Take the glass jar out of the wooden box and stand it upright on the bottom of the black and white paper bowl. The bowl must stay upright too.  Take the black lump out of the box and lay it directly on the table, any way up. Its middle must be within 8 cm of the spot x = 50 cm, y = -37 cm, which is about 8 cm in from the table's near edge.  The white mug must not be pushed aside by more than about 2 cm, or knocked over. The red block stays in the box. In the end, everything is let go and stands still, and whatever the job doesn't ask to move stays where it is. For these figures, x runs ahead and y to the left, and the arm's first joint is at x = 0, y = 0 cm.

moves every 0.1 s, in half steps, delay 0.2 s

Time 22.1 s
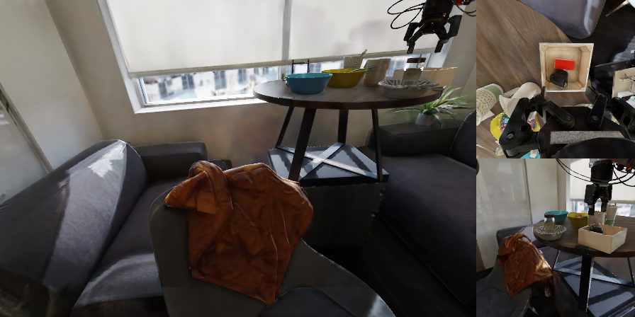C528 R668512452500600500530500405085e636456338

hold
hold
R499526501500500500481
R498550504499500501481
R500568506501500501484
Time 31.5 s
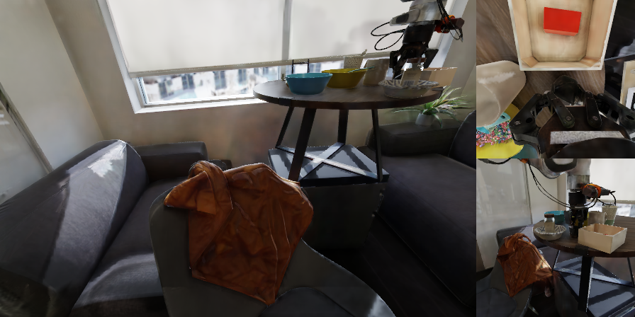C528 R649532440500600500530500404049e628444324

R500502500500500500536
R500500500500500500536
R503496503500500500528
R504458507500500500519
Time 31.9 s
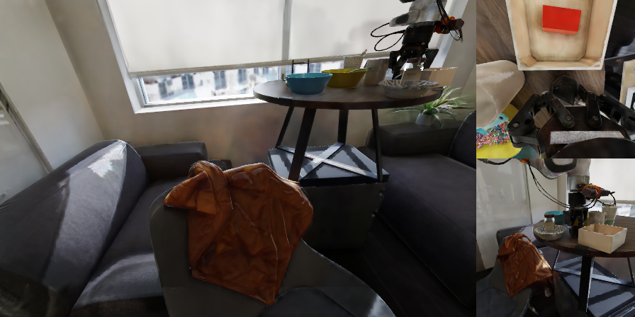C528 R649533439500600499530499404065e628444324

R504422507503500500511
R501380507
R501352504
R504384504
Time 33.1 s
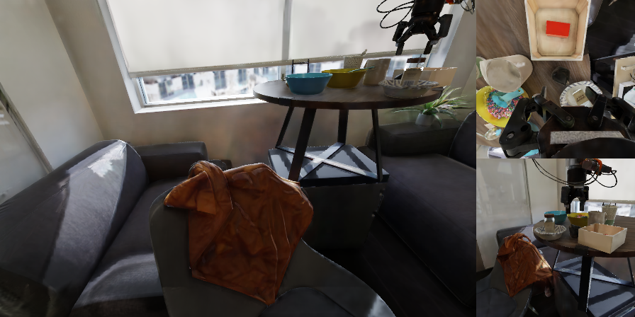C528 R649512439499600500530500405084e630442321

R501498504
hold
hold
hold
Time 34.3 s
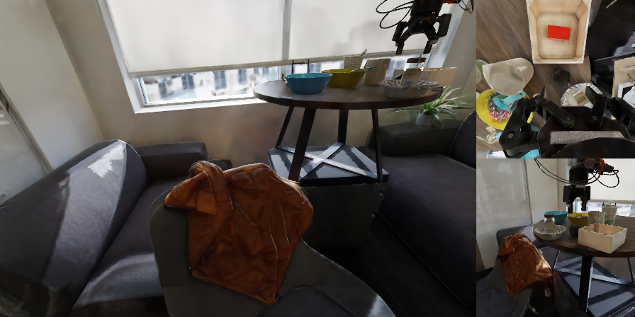C528 R650512441500600500530500405084e630443323

hold
hold
hold
hold
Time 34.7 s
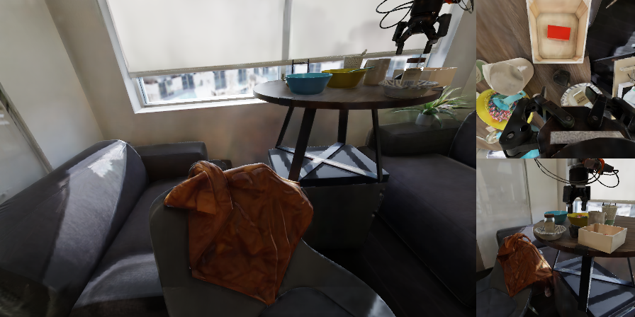C528 R650512441500600500530500405084e630443323

hold
hold
hold
hold
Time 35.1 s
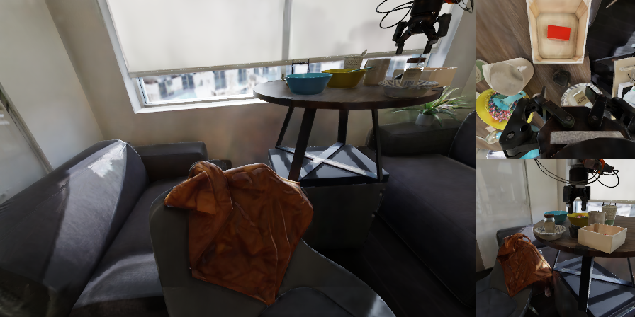C528 R650512441500600500530500405084e630443323

done
